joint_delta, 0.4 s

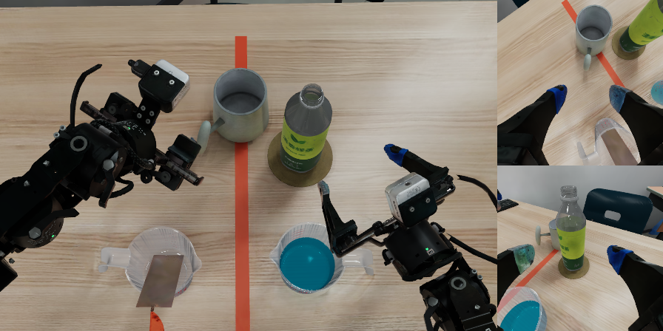R joints -10 36 -17 87 26 15 15, 329 -144 171, 86 49 -16, 49 -87 1, 91. L joints -47 -40 61 92 -56 10 54, 374 89 172, 49 -29 -82, -56 -83 -4, 54. Camera 55 -10 901, 35 0 -94, 0 -100 0

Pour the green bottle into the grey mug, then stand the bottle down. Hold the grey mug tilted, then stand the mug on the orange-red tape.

R498500501501500500499501 L511503483503510501510501
